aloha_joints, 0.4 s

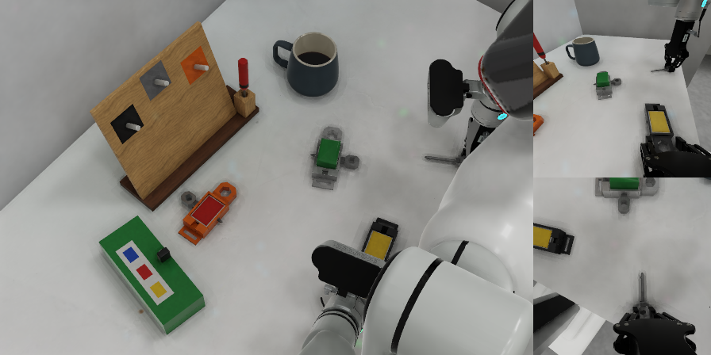R joints 34 77 9 112 36 -56 -124, 143 -238 15, 0 0 -100, 54 -84 0, 20. L joints 10 -99 -37 -93 -68 27 250, 144 31 19, 22 -67 -71, -95 -31 0, 45. Camera -31 463 1079, 33 -37 -87, -75 -66 0
[0.178, -1.731, -0.652, -1.630, -1.183, 0.466, 4.360, 0.73, 0.588, 1.339, 0.151, 1.960, 0.622, -0.978, -2.159, 0.32]

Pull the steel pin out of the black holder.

[0.194, -1.693, -0.657, -1.679, -1.187, 0.479, 4.350, 0.73, 0.591, 1.335, 0.151, 1.961, 0.629, -0.971, -2.166, 0.54]
